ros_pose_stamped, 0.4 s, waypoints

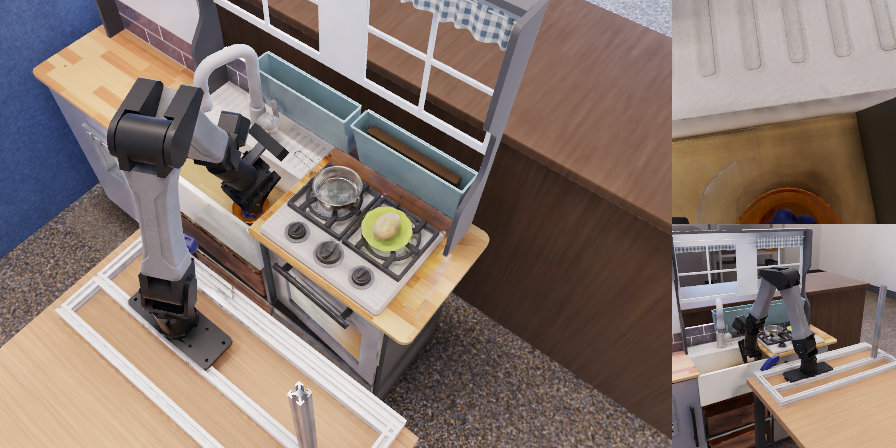R 294 122 -72, 43 -6 -90, -14 -99 0, 39. Camera -163 -485 982, 43 34 -84, 63 -78 0
pose: {position: {x: 0.2939, y: 0.1217, z: -0.0723}, orientation: {x: 0.972, y: -0.070, z: 0.223, w: 0.017}}
gripper: {position: 0.0390}

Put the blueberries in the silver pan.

pose: {position: {x: 0.2927, y: 0.1053, z: 0.0483}, orientation: {x: 0.972, y: -0.059, z: 0.228, w: 0.013}}
gripper: {position: 0.0354}
